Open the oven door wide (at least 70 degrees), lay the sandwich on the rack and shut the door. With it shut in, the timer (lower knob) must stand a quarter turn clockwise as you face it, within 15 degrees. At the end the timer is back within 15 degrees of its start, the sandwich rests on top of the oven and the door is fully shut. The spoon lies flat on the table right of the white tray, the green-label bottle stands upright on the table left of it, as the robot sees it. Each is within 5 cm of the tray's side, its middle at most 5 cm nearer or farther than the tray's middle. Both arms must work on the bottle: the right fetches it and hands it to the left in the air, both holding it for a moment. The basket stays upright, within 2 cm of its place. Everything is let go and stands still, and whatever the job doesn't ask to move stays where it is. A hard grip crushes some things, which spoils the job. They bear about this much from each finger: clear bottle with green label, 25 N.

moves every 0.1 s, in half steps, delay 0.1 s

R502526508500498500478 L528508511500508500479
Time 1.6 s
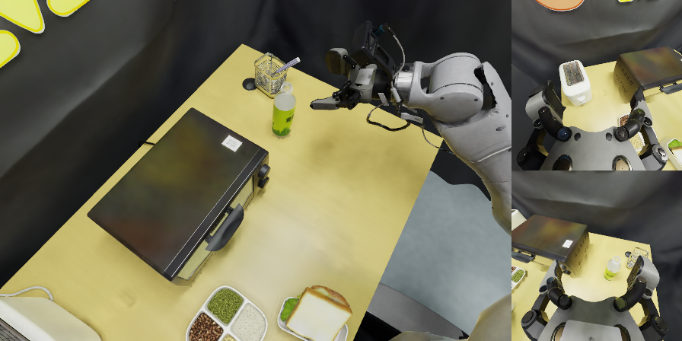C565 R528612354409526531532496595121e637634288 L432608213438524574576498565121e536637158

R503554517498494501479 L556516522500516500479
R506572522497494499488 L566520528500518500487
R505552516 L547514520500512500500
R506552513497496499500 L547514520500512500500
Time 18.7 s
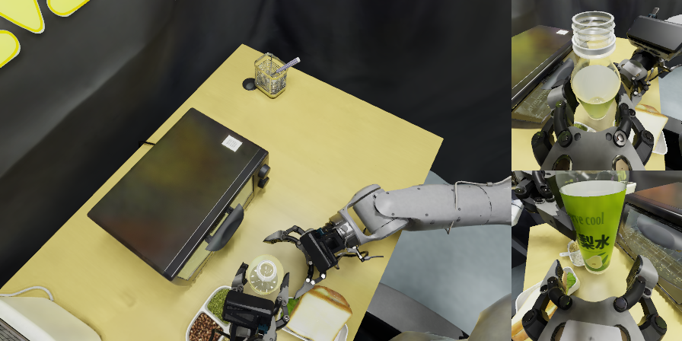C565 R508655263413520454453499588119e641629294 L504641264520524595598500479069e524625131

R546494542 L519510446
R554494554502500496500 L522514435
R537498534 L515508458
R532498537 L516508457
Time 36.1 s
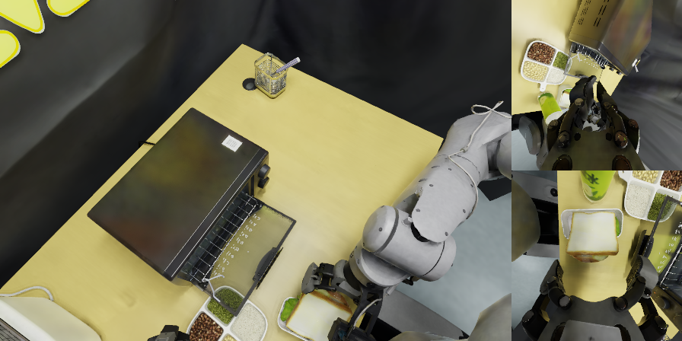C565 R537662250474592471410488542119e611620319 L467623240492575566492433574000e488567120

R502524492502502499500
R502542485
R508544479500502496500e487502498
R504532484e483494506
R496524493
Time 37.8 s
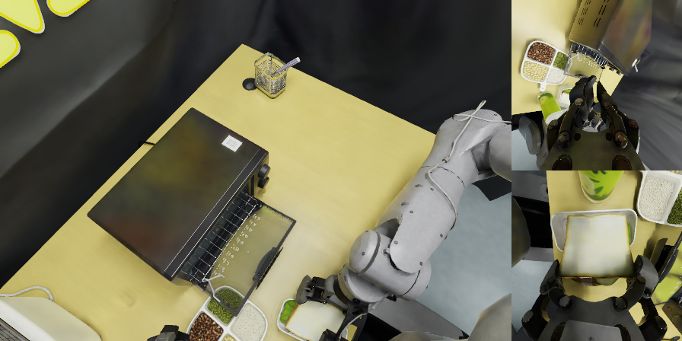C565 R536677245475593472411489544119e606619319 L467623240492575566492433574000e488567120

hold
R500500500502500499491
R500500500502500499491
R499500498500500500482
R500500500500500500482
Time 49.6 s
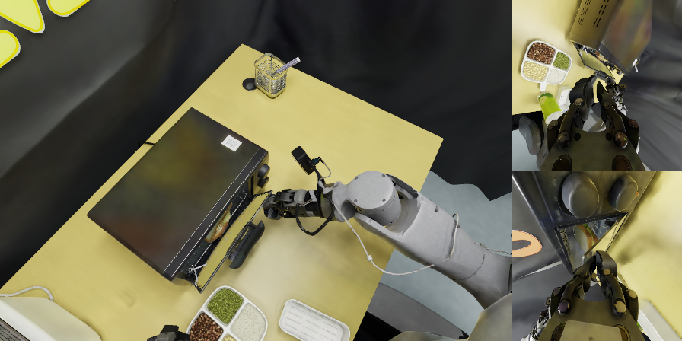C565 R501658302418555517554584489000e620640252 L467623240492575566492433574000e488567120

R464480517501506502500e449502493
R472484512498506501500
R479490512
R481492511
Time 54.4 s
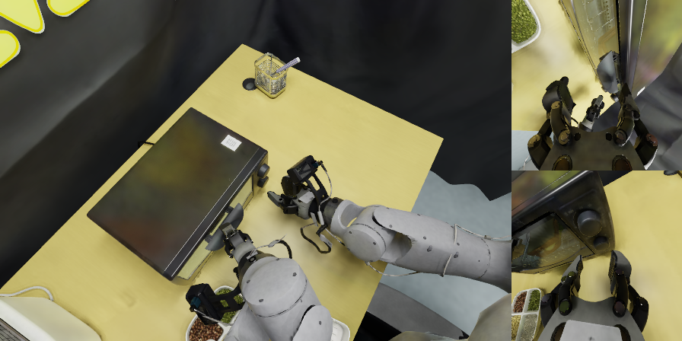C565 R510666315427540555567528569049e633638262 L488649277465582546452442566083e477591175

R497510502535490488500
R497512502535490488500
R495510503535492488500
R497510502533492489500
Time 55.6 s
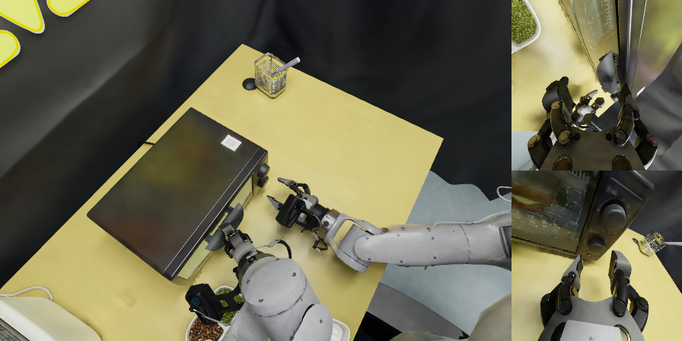C565 R509671318423513562551454573049e633638276 L487649277465582546452442566083e475587176

R480506514508498498500
R479500512 Le496484505
R482500509 Le496482505
R484500508
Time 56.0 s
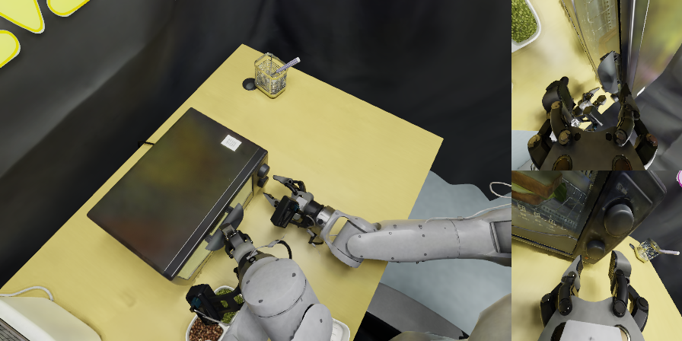C565 R506673321422510562548447570049e630639278 L487649277465582546452442566083e475585177

R484500508502498499500
R484500508
R486500508e485504495
R489502504
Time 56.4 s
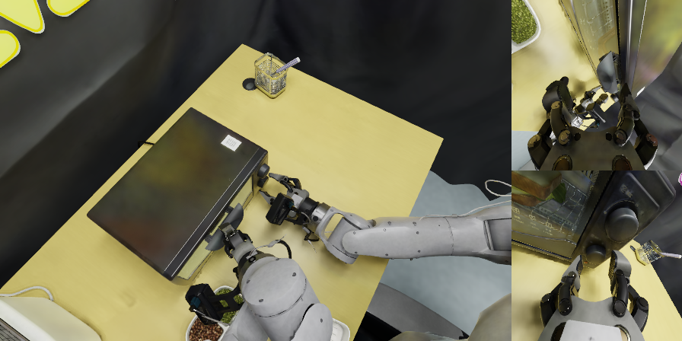C565 R503673323421510561547447570049e628639279 L487649277465582546452442566083e475585177

R495500503
Le497488502
Le497490502
hold
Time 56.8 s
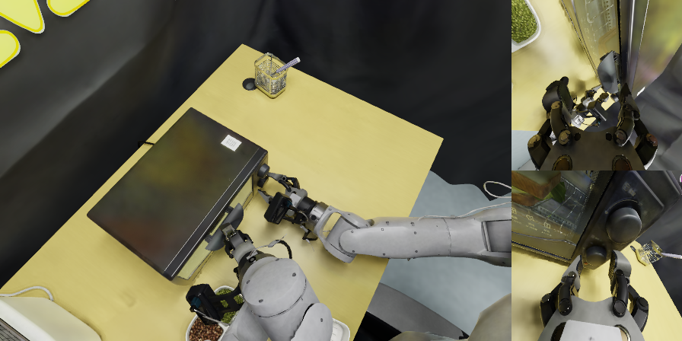C565 R503673323421510561547447570049e627639278 L487649277465582546452442566083e475584177

hold
hold
R499498498500500500492
R500500500500500500492
R500500500500500500484
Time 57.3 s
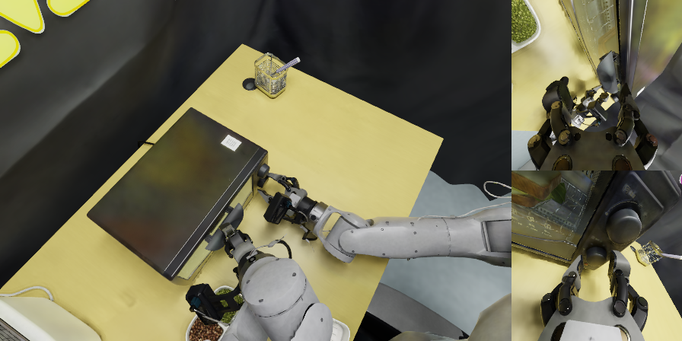C565 R502673323421510561547447570044e627639278 L487649277465582546452442566083e474583177

R500500500500500500484
R500500500500500500484
R500500500500500500484
R500500500500500500492
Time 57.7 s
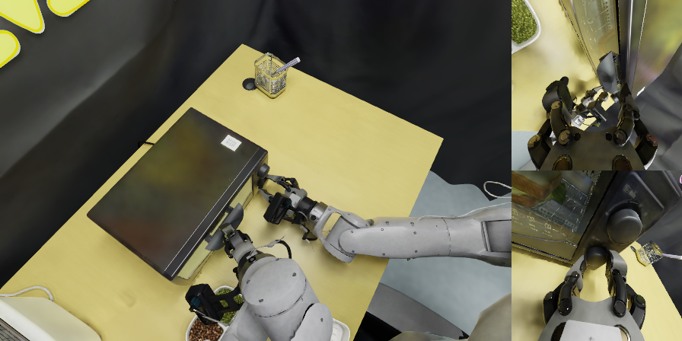C565 R502673323421510561547447570036e627639278 L487649277465582546452442566083e474583177

R500500500500500500492
R500500500487500510492
R500500500474500518490
R500500500469500519490
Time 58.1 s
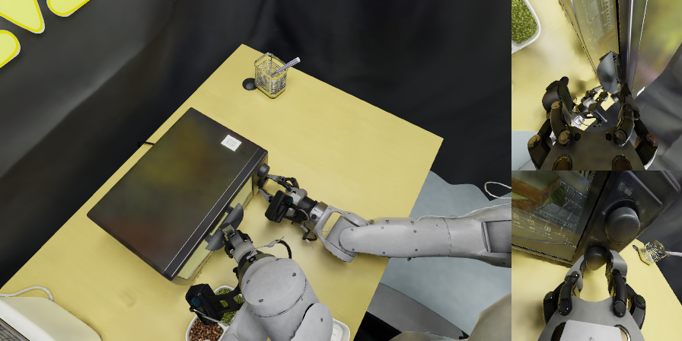C565 R502673323421510560550454574036e627639278 L487649277465582546452442566083e474583177

R500500500467500520490
R500500500469500521490
R500500500469500521490
R500500500469500521490
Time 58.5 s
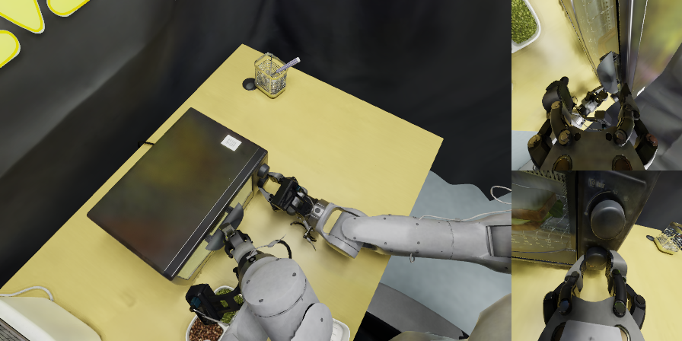C565 R502673323419512557555481582036e628640274 L487649277465582546452442566083e474583177

R500500500469500521490
R500500500467500520490
R500500500469500519490
R500500500470500520490
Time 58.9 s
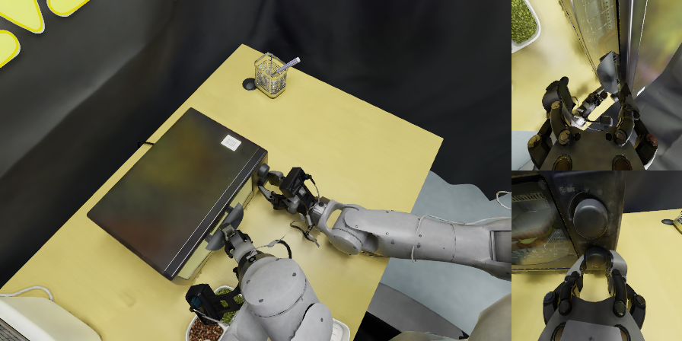C565 R502673323417512554555509583036e628640271 L487649277465582546452442566083e474583177

R500500500469500521490
R500500500469500521490
R500500500469500521490
R500500500469500521490
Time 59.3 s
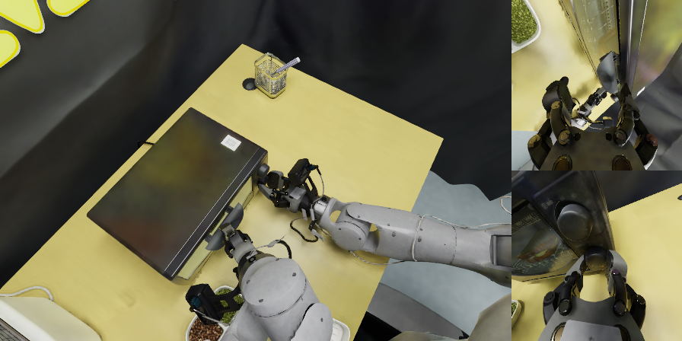C565 R502672323415512551551537577036e628640268 L487649277465582546452442566083e474583177

R500500500470500520490
R500500500470500520490
R501500502469498521490
R501500502469498521490
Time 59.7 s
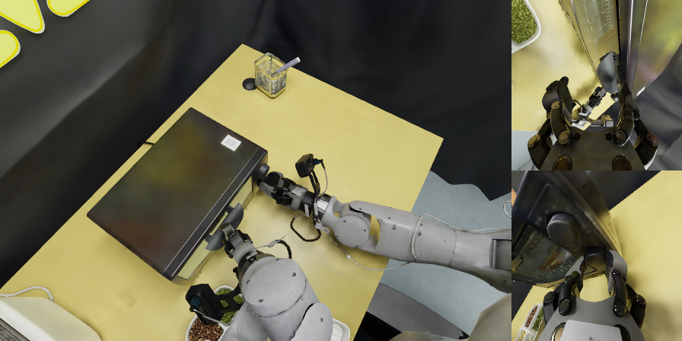C565 R502672323413509548543562566036e627640265 L487649277465582546452442566083e474583177

R501500502469500519490
R501500502469500519490
R501500502469500521490
R501500502482502513490
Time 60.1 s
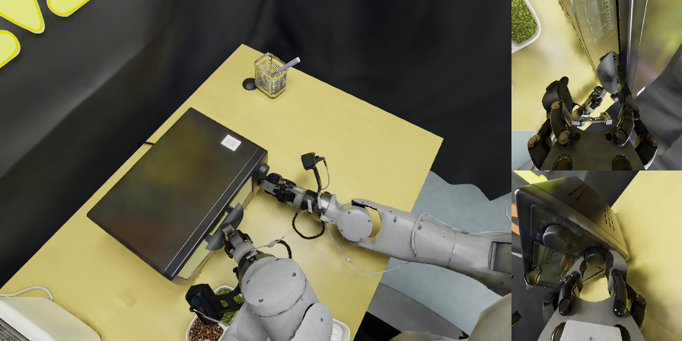C565 R502672323411507545531581549036e626640263 L487649277465582546452442566083e474583177

hold
hold
hold
hold
R500500500500500500514
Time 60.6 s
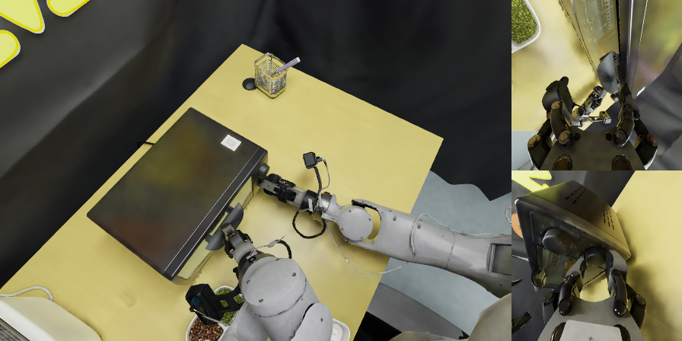C565 R502672323411506545529585545036e625641262 L487649277465582546452442566083e474583177

R500500500500500500513
R501500502500500500509
hold
hold
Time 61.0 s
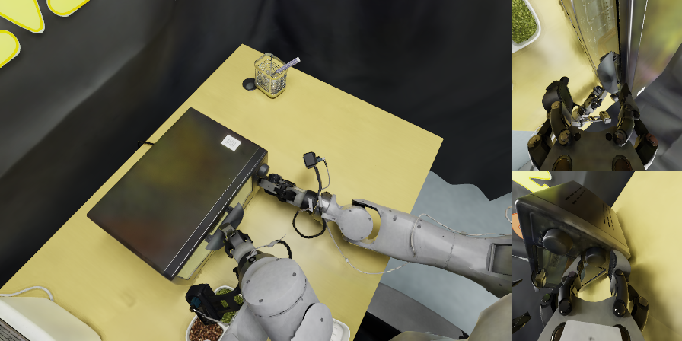C565 R502672323411506545529585545047e626640262 L487649277465582546452442566083e474583177

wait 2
R528496492504498495500
R557492486506496491500
R563496488506496491500
R546498510513490483500
R532494530519486474500
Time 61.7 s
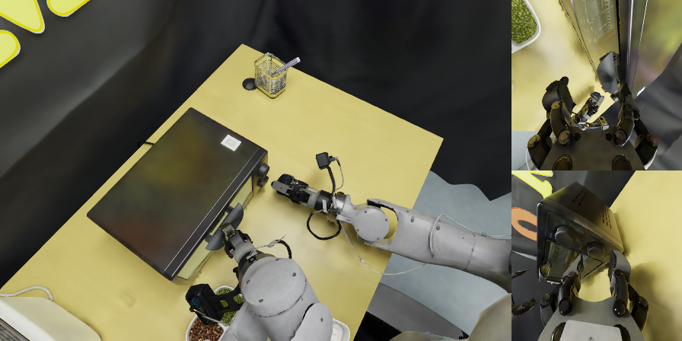C565 R511671322410509543532581550047e635638262 L487649277465582546452442566083e474583177

R531486544524486474500
R529486541524484474500
R529488543524484474500
R527486545526484473500
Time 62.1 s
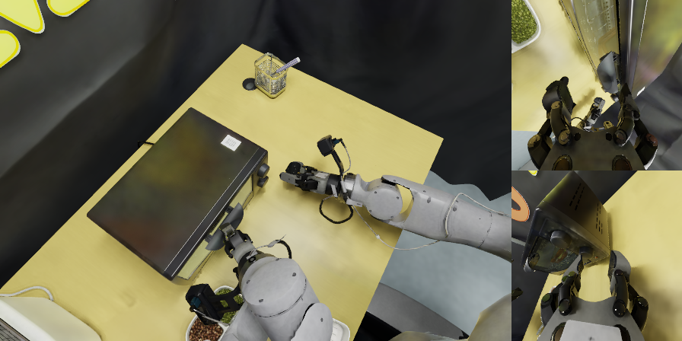C565 R517669329409521535540565565047e642635272 L487649277465582546452442566083e474583177

R527488545526484473500
R523486547524484474500
R520488549524486474500
R517484551525486476500
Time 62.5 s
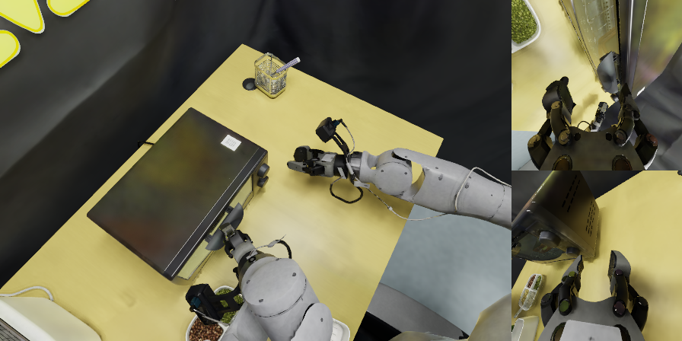C565 R522668338410534529542544579047e647630283 L487649277465582546452442566083e474583177

R513484553524484474500
R513484556526484473500
R509482558527484475500
R507486559524484474500
